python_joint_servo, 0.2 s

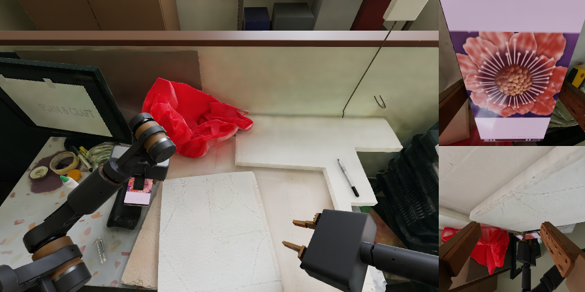R joints 122 -104 57 132 8 -101 -20, 409 -161 128, 40 58 -71, -82 57 1, 50. L joints -148 -101 139 -89 -1 128 130, 583 258 74, 5 32 -95, -5 95 32, 70. Base. Camera 271 -1 646, 61 3 -79, 1 -100 -3
right.servo_j([2.133, -1.815, 0.996, 2.312, 0.135, -1.769, -0.345])
right.gripper.move(0.050)
left.servo_j([-2.582, -1.759, 2.432, -1.548, -0.014, 2.235, 2.274])
left.gripper.move(0.070)
base.move(0.000, 0.000, 0.000)

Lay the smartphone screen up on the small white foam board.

left.servo_j([-2.550, -1.808, 2.431, -1.608, -0.010, 2.268, 2.222])
left.gripper.move(0.059)
